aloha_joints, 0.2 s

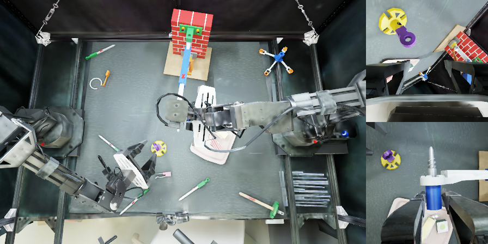R joints 8 -3 4 -19 62 19, -6 -27 269, 22 48 -85, 97 -12 19, 17. L joints -40 16 21 -125 -81 -82, -81 94 127, 74 -37 -56, 67 44 60, 53. Camera -165 -10 877, 23 -1 -97, -1 -100 1
[-0.706, 0.286, 0.366, -2.187, -1.410, -1.436, 0.86, 0.144, -0.059, 0.078, -0.340, 1.081, 0.327, 0.28]

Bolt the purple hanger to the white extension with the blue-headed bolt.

[-0.707, 0.310, 0.378, -2.180, -1.383, -1.463, 0.87, 0.144, -0.059, 0.078, -0.340, 1.081, 0.327, 0.00]
